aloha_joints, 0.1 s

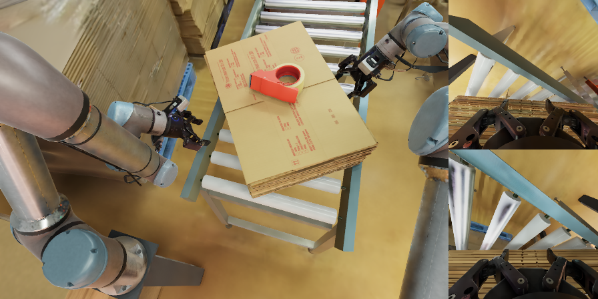R joints 90 -28 49 -88 -56 -128, 748 -117 851, -33 57 -76, -85 -52 -2, 87. L joints 76 -61 143 -205 -115 34, 469 302 869, 38 -54 -75, 82 57 1, 88. Camera 70 -5 1616, 41 26 -87, 29 -95 -15
[1.324, -1.065, 2.489, -3.586, -2.015, 0.592, 1.00, 1.572, -0.491, 0.849, -1.530, -0.979, -2.241, 1.00]

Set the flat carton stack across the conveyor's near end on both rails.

[1.327, -0.993, 2.523, -3.699, -2.051, 0.649, 1.00, 1.572, -0.491, 0.849, -1.530, -0.979, -2.241, 1.00]
